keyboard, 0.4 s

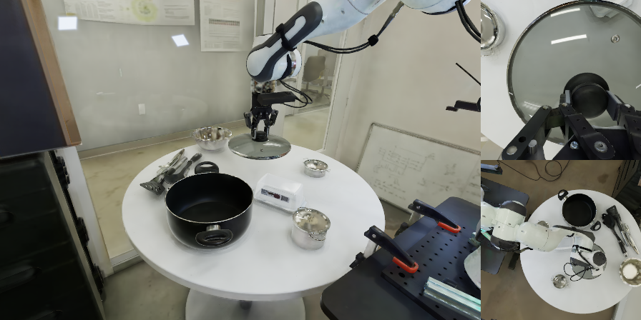R 84 337 892, 0 100 -1, -91 0 -42, 48. Camera 502, 1 45 89, 100 -3 0

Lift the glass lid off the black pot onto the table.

> d7 f53 w13 x40
